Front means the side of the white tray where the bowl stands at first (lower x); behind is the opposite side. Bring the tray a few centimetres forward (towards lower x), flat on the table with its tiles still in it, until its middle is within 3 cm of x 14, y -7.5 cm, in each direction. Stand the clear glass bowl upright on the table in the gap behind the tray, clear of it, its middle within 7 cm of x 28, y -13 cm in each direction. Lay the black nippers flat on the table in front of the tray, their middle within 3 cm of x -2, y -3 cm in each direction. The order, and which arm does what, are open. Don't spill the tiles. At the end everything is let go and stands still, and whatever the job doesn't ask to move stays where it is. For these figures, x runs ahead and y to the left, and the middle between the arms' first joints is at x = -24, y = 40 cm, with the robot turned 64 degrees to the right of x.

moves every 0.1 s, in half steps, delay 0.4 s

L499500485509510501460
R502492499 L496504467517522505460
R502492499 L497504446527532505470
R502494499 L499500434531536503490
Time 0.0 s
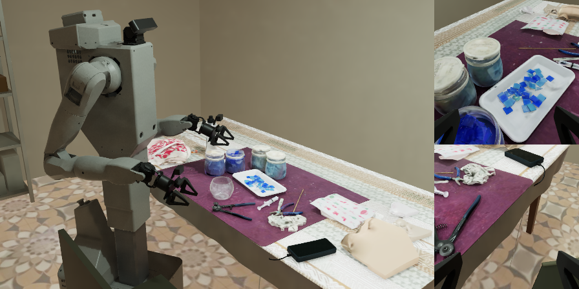C520 R476700623587539471467502406089e328686681 L518679737589535471468501405089e369687784

R503496501 L500500423531540503500
L502500431533538503500
L506502434536538504500
L504504430534538505500
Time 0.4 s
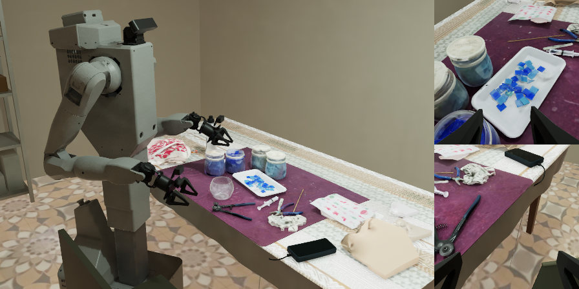C520 R476700623587539471467502406089e328686681 L517680730583543463455511411044e377688792

L506502430535540502500
L506502430534534505500e530540361
L495508417531538516500e542536353
L490516403532544524500e581524372
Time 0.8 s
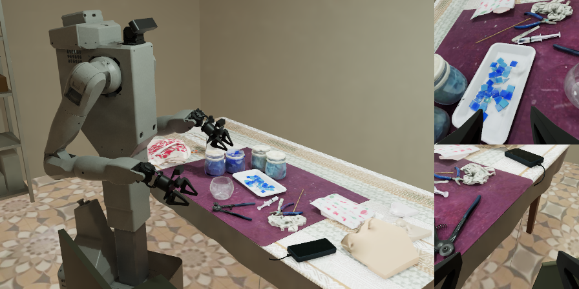C520 R476700623587539471467502406089e328686681 L515680715569554452432525431044e397689802

L497516399536548527500e620512398
L501518397536550529500e648500422
L503530403537552531500e657488440
L505542409539552530500e655480447
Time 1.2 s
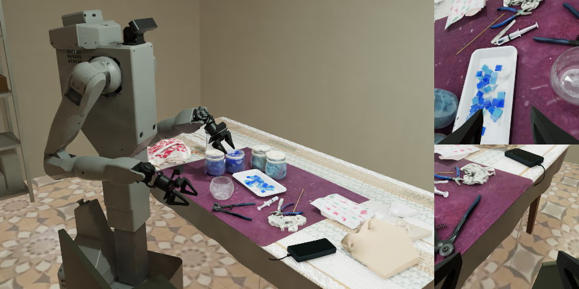C520 R476700623587539471467502406089e328686681 L516681705558564450420533451044e407693791

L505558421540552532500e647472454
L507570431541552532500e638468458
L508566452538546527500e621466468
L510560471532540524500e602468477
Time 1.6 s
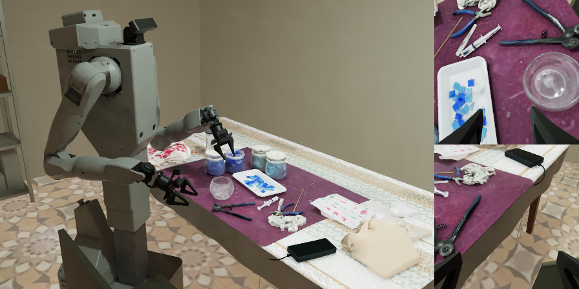C520 R476700623587539471467502406089e328686681 L514684690535578449407527476044e423694779

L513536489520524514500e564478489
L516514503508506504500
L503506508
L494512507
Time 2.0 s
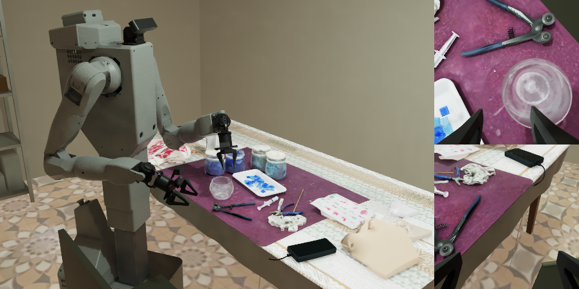C520 R476700623587539471467502406089e328686681 L513693678508591459401512508044e441690774

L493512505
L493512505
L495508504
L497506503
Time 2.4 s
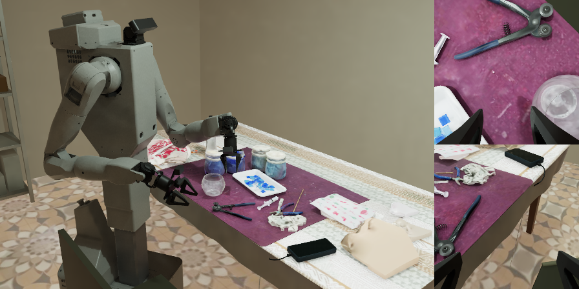C520 R476700623587539471467502406089e328686681 L516695677503593463401509514044e449687772

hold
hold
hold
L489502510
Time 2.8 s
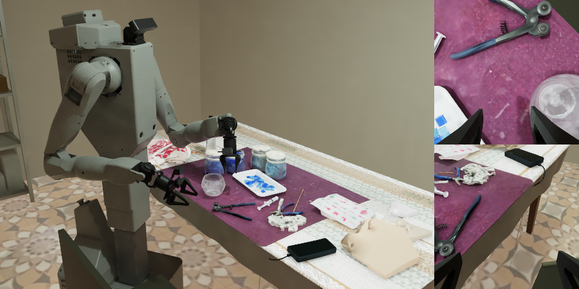C520 R476700623587539471467502406089e328686681 L515696678502593464401508515044e448688773

L476502522
L456512537
L443520547
L458542526e458510541
L479558501e467508514
L496552489
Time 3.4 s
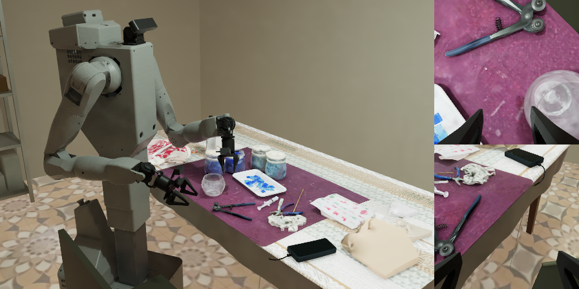C520 R476700623587539471467502406089e328686681 L512697680502593464402508516044e446688775

L496536484
L498516488500500500460
L497504492500500500460
L499498496500500500471
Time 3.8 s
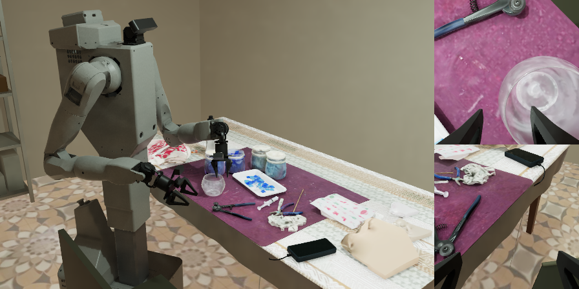C520 R476700623587539471467502406089e328686681 L506705685502594465401508515044e439690782

L501498497498500501491
L503500497500500500495
L501500497500500500495
L502500499500498500495
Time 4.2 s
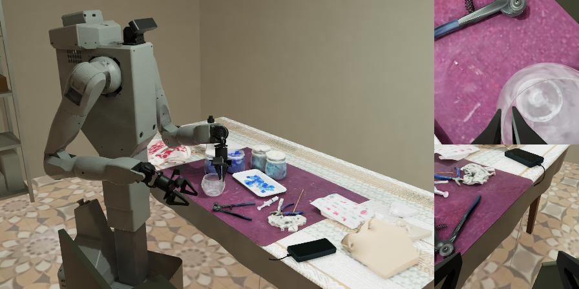C520 R476700623587539471467502406089e328686681 L505708683502594465401508515008e437691780

hold
hold
hold
hold
R514498516492484507460 L502484499
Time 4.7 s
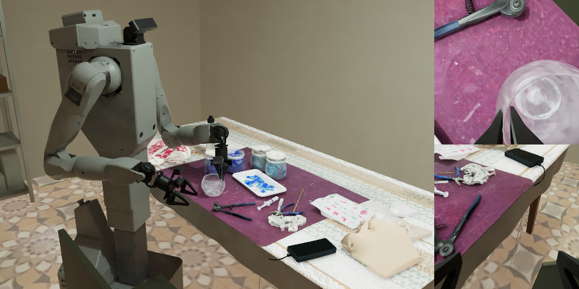C520 R476700623587539471467502406089e328686681 L505708683502594465401507515006e437691780

R527496533484470514460 L502470499500502500495
R550490554473454520461 L504444500
R563480562468446522482 L508418499497506499495
R574478573466440523500e565510323 L549418505497504497495
R580480584463434526500e593504306 L585430511499504496495
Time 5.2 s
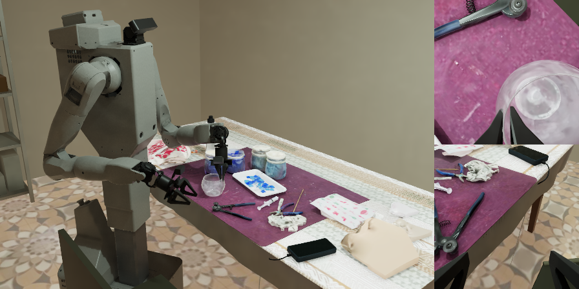C520 R477701627588542475473499404065e328686678 L505708683502594465401507515006e438691780

R584480584460430530500e625492294 L611458519e586462502
R589482587457428533500e658478286 L616480521499504498495e584458508
R596482593453422534500e693462282 L617494523
R602482603448414538500e732440278 L618496525501504497495
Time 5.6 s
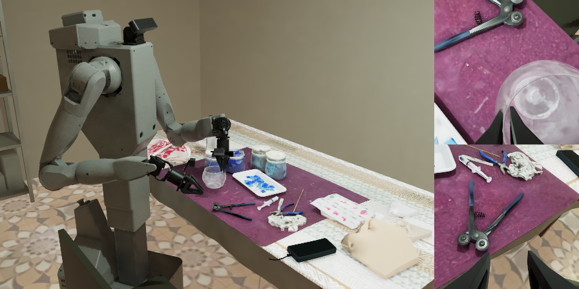C520 R487699640586550496505483402035e333688655 L509697683500594465402506518006e446688780

R609480611441406543500e773418280 L614492520e575454500
R619480620434396548500e816392288 L611488512498504501495e580446503
R629480630428386552500e857366301 L618486520
R637478635419376558500e895340323 L626484528499502498495
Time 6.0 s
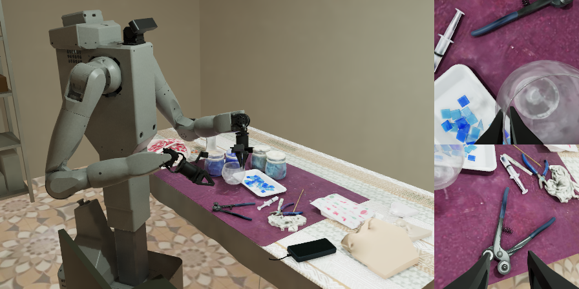C520 R496696652580559512534473410035e348688634 L531695688500594466402507520006e461681779

R649484644410366563500e929316351 L621486522e572440486
R660488650401354568500e961294386 L612488514498504501495e575434483
R667510652392344572500e978278427 L616484515499506498495
R676532655382332578500e995264472 L625480522
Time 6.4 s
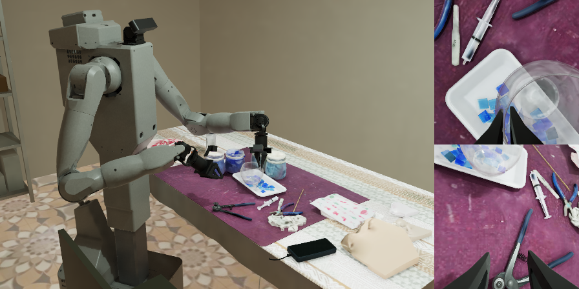C520 R504694664572565525555469422035e364686623 L553696691499594466403507523006e474672777

R676570644372320581500e997258513 L607480514497502499495
R677606635365306584500e999252559 L584480503
R671624616358302584500e984252588 L557482494496504501495e541444468
R663638596355298585500e970254619 L543482495e534452477
